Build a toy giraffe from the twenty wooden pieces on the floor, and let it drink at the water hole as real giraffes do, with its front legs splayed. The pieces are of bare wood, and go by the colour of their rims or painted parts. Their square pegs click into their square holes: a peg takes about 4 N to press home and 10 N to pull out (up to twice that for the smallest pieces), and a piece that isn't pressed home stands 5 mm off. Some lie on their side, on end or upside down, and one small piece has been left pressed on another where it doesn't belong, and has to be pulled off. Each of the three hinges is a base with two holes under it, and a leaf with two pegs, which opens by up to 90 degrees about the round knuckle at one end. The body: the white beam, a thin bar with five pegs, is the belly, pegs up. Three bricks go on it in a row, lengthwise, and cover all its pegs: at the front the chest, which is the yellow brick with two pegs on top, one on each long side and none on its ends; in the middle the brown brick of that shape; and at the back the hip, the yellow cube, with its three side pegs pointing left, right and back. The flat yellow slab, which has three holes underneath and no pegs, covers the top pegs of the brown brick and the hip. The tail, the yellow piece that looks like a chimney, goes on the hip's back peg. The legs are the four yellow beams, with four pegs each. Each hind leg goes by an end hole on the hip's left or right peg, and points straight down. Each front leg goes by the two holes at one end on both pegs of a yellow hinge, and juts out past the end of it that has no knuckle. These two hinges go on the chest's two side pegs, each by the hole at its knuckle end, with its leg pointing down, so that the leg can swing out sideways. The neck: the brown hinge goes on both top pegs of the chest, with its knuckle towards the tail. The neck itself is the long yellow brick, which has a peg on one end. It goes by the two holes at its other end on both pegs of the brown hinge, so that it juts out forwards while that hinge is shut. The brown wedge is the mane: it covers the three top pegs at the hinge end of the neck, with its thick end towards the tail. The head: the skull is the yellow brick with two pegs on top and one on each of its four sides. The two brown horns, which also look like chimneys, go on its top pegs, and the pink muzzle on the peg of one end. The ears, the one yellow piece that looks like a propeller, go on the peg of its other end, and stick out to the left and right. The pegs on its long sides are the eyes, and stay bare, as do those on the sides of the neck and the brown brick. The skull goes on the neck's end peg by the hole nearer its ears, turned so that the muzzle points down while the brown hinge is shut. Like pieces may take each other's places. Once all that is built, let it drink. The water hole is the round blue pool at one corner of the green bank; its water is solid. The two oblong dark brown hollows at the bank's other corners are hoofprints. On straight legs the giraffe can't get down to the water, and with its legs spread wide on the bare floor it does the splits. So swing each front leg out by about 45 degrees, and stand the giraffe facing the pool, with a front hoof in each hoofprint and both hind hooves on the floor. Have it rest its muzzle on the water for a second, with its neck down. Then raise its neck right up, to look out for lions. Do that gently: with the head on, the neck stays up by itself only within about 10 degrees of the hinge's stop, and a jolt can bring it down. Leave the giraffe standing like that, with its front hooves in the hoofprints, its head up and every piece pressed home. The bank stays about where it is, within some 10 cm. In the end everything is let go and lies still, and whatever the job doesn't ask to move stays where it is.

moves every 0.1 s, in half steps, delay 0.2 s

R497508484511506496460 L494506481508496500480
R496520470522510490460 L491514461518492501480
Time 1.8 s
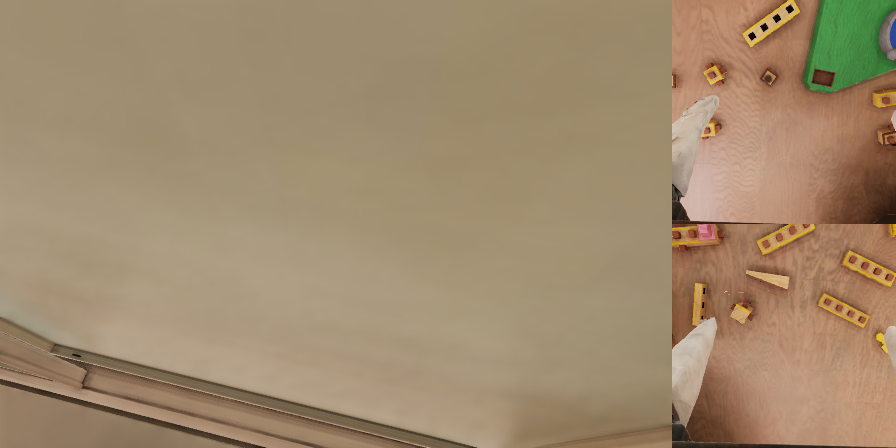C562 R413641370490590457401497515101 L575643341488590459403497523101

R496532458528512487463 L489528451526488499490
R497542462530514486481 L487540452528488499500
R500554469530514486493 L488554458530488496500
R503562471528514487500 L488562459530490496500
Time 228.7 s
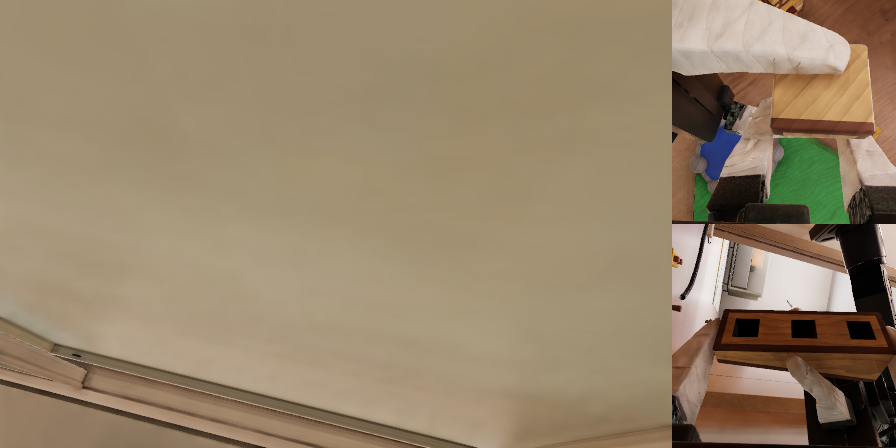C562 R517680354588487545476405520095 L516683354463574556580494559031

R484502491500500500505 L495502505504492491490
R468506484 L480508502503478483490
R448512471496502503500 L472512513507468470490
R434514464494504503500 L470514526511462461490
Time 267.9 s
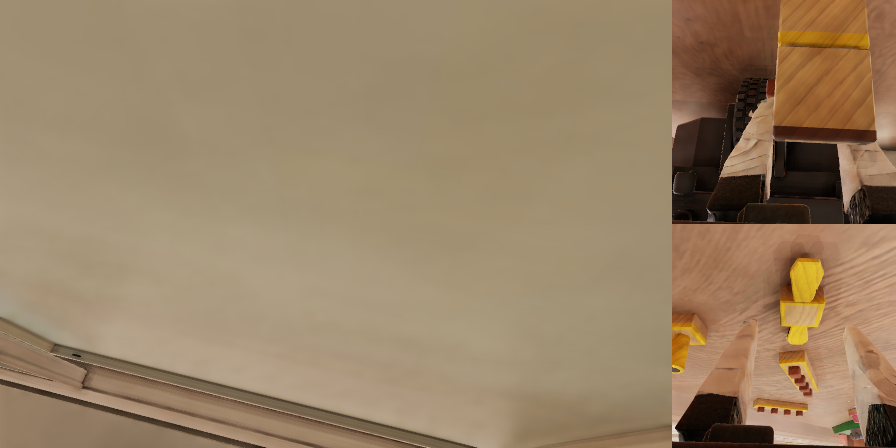C562 R347724411522594474576500565050 L488705391508584553401499517031

L506522489493496497490
L506522489493498495490
L508522490495498495490
L508522490495498497490
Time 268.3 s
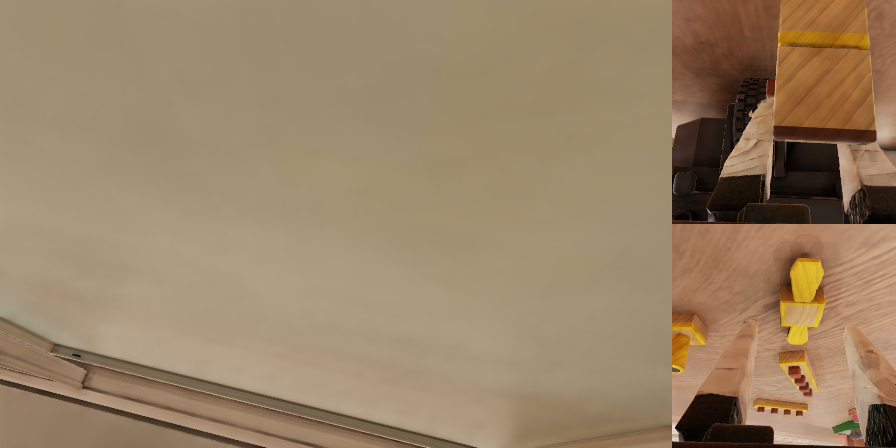C562 R347724411522594474576500565050 L488705391508584553401499517031

L508522490493498497490
L508522490493496497490
L503510495498498498515
L500500500500500500515
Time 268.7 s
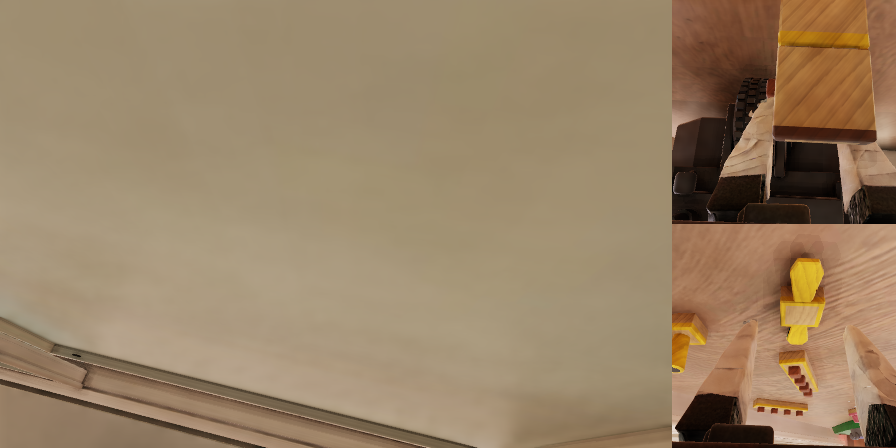C562 R347724411522594474576500565050 L488705391508584553401499517031

L502492500500500500512
L501482496
L500470492
L497462486
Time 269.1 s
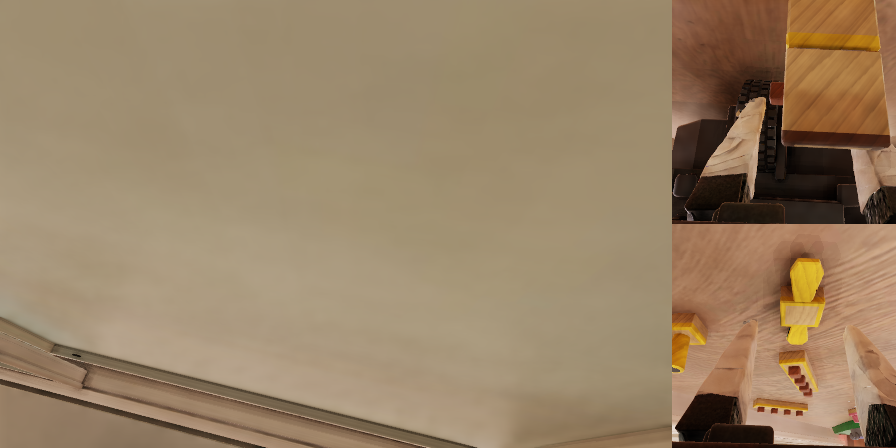C562 R347724411522594474576500565050 L488706391508584553401499517045

L499456484
L501458482
L527466470495494497500
L551472460493486495500
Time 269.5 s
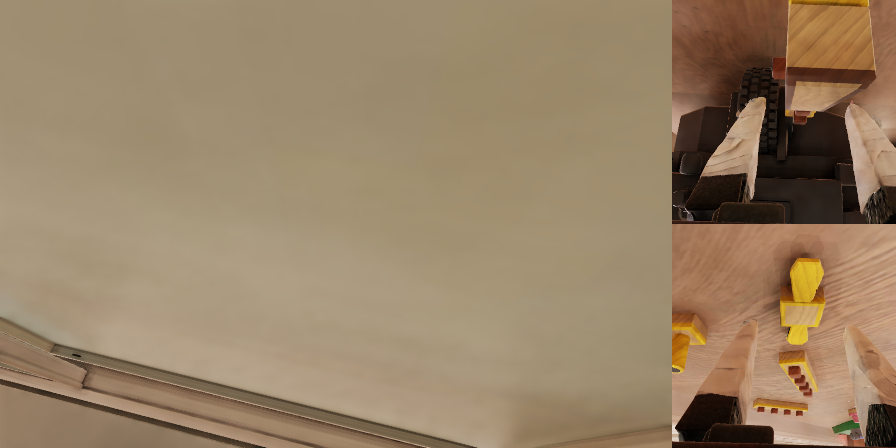C562 R347724411522594474576500565050 L488699390508584553401499517045

L581476452491480496500
L595478441489474496500
L603488440489474496500
L603496440489474498500
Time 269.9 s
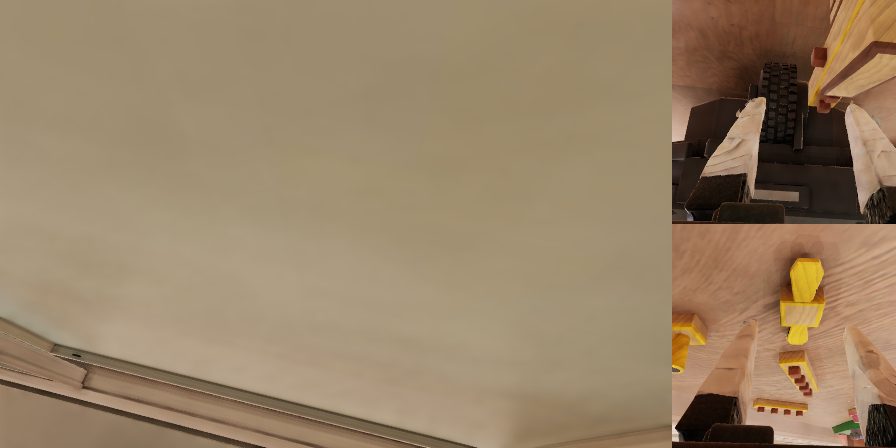C562 R347724411522594474576500565050 L499694384505586550400501507045

L603510442491472498500
L603518444491472498500
L602524446491474496500
L603524450493474495500
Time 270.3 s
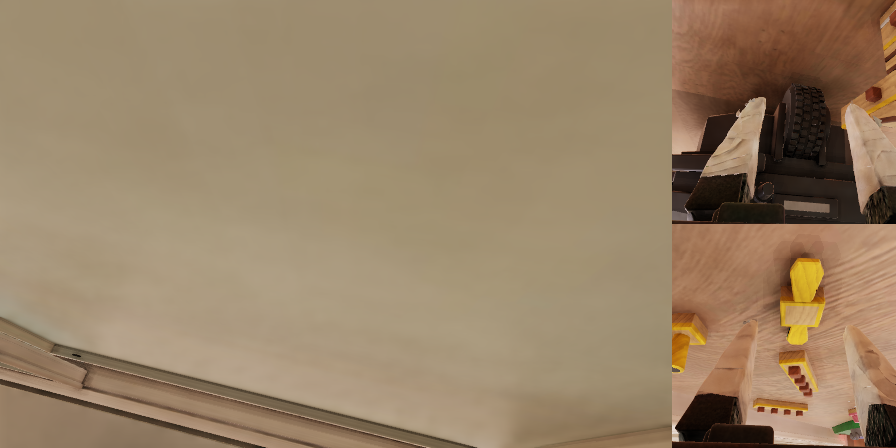C562 R347724411522594474576500565050 L518696374497589545401503489045

L603524450493474495500
L606526449491474496500
L605526454493474495500
L608526457495474495500
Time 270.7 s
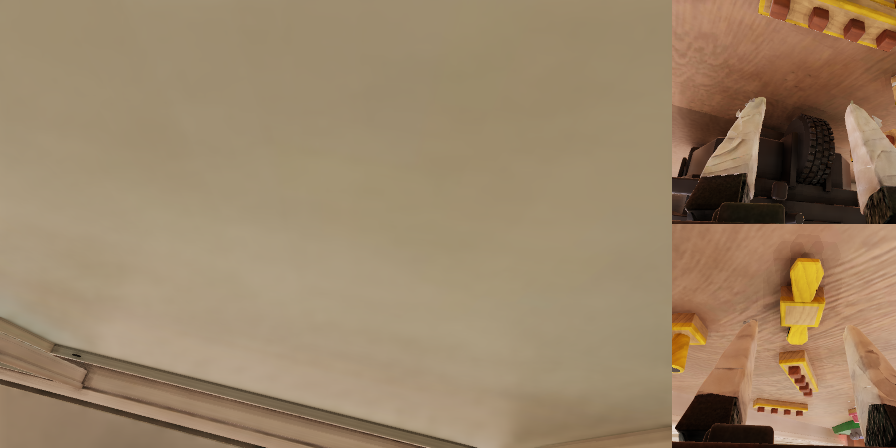C562 R347724411522594474576500565050 L537701364491591540404502472045

L608526457495474495500
L608528457495472495500
L606528456495472495500
L608530457497474494500
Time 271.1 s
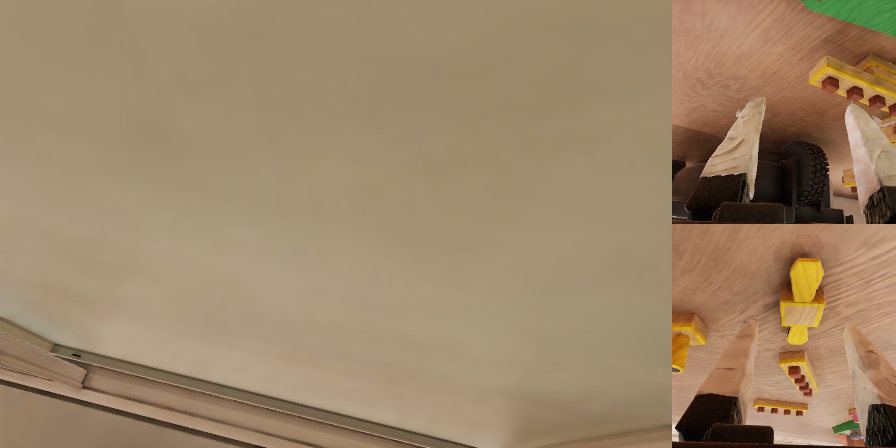C562 R347724411522594474576500565050 L556707355483592534411500455045

L606530458497474496500
L605532454497472496500
L589534465499478496500
L572538472497482496500
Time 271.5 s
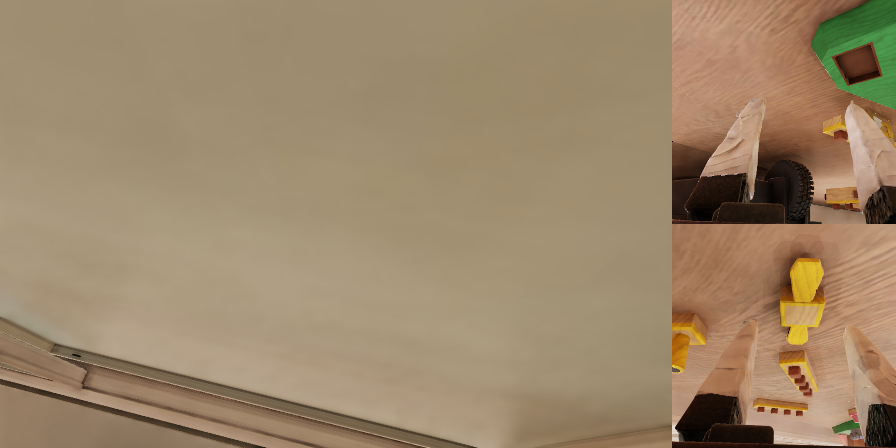C562 R347724411522594474576500565050 L575712346477593529421499439045

L537536491500490498500
L511532504
L498518509
L497506507
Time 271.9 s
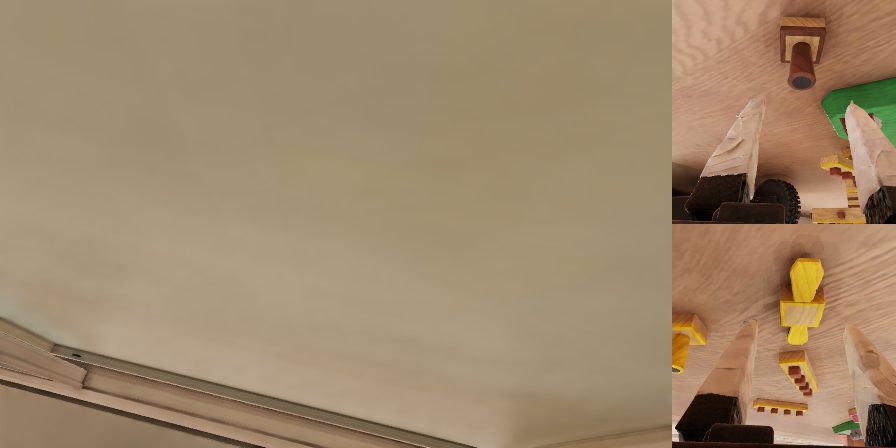C562 R347724411522594474576500565050 L587718341476594524427499432045

hold
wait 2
L501522504
L499538504
L499534504
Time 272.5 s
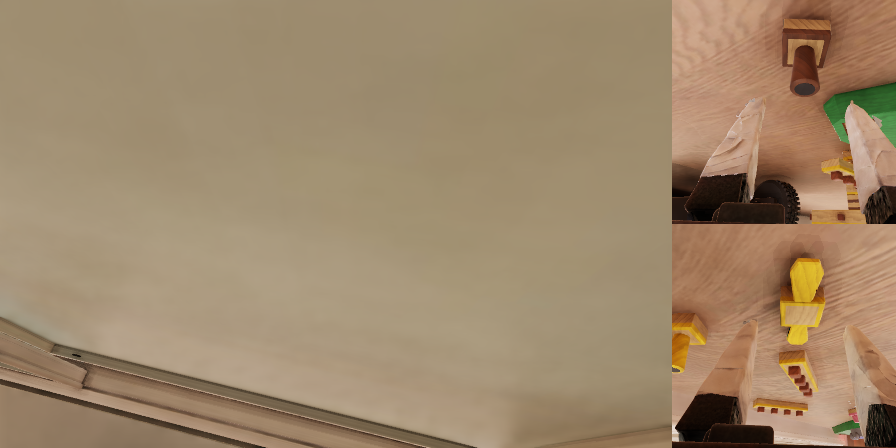C562 R347724411522594474576500565050 L586720342476594525427500432045

L499528506
L499528506
L497526507
L497516505
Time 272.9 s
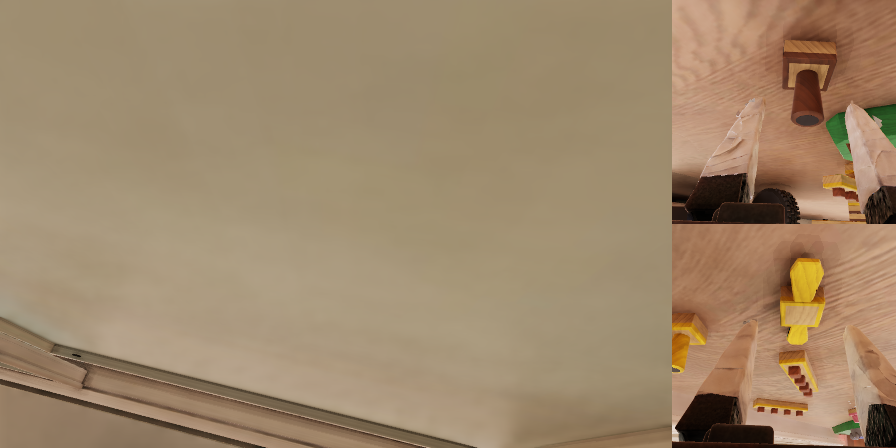C562 R347724411522594474576500565050 L586726342476594525427500431045

L499512504
L498514500
L498516502
L498516502
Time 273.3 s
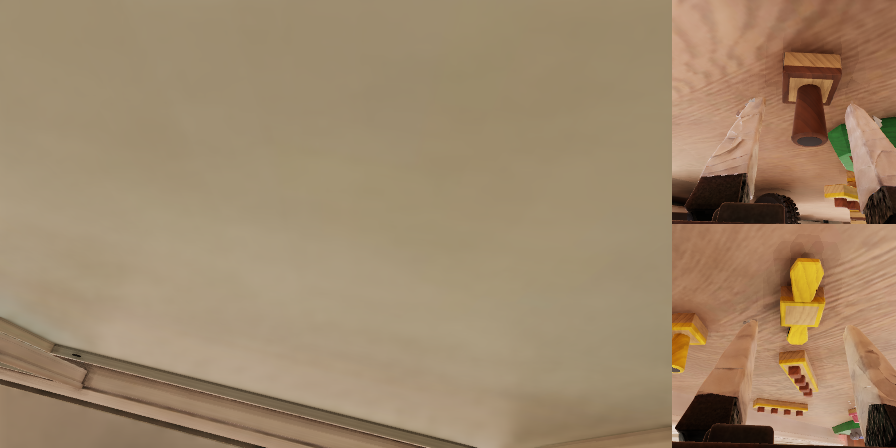C562 R347724411522594474576500565050 L586729343476594526427500431045

L498514502
L498512502
L498508502500500500460
L500504500500500500460
